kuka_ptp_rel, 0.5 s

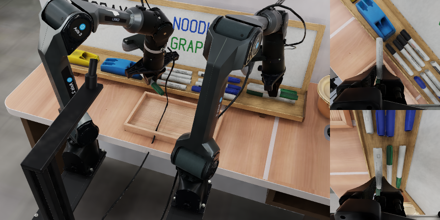R joints -18 111 -82 -12 66 -97, 361 -274 82, -1 -18 -98, 100 -2 0, 15. L joints -31 87 -55 18 60 -91, 268 73 93, 18 20 -96, 80 -60 3, 15. Camera -516 -281 765, 68 27 -68, 36 -93 0

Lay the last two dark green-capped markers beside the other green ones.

R: PTP_REL {A1 0.86, A2 0.28, A3 -0.59, A4 -0.06, A5 -0.40, A6 -1.33}
R: GRIP(0.0)
L: PTP_REL {A1 -1.23, A2 0.35, A3 -0.74, A4 -0.46, A5 0.12, A6 3.86}
L: GRIP(0.0)
